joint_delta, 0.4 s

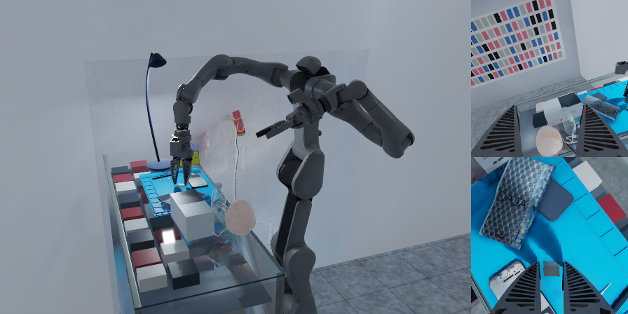R joints 22 -17 -126 -71 97 -55 19, 586 -61 27, 11 15 -98, 83 -56 1, 43. L joints 127 36 -106 -168 -125 72 27, 353 330 337, 93 -1 -37, -12 -96 -26, 119. Camera 956 1689 793, -32 -88 -34, -94 34 0

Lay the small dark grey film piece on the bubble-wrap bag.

R493503498507496504502501
